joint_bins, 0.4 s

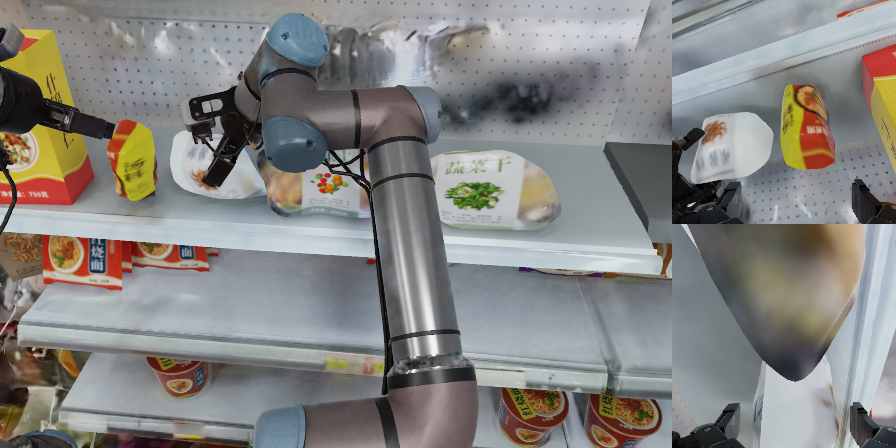R joints 115 -73 38 -82 -63 -70, 473 199 393, 17 59 -79, -95 -11 -30, 87. L joints 43 -125 72 -81 -57 -24, 356 332 501, 81 -6 -59, 12 99 7, 87. Camera -250 -248 877, 76 25 -59, 31 -95 0

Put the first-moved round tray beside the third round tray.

91 113 120 151 140 141 255 128 128 128 128 128 128 255
